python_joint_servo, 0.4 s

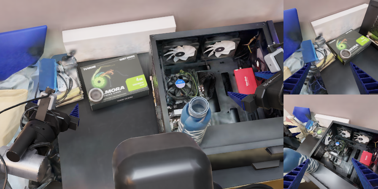R joints 36 -79 -67 -128 -119 62 -95, 336 -300 397, 62 49 -61, 48 -85 -20, 103. L joints -4 34 -4 -125 35 51 95, 463 189 182, 80 -37 -47, -46 -89 -8, 94. Camera -70 30 1332, 41 -7 -91, -16 -99 0
right.servo_j([0.636, -1.387, -1.167, -2.235, -2.078, 1.086, -1.652])
right.gripper.move(0.103)
left.servo_j([-0.074, 0.597, -0.063, -2.176, 0.618, 0.889, 1.654])
left.gripper.move(0.094)

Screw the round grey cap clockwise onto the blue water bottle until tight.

right.servo_j([0.581, -1.338, -1.124, -2.190, -2.186, 1.088, -1.773])
left.servo_j([-0.180, 0.664, -0.108, -2.097, 0.714, 0.938, 1.707])
left.gripper.move(0.093)
